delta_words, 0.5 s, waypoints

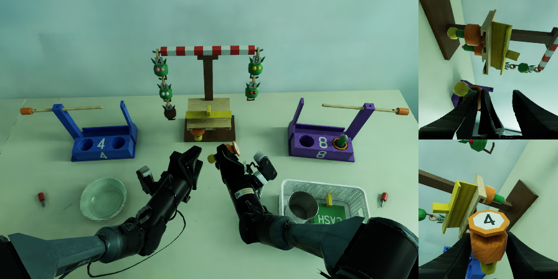R 34 617 372, -25 24 94, 45 89 -11, 42. L -43 576 337, 46 15 88, -3 -98 18, 45. Camera 766, -1 83 56, 100 2 0

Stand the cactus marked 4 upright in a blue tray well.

R left 10 up 34 away 13 tipnear 2 cw 9 tipleft 23 close 10 L right 0 tipaway 0 close 1
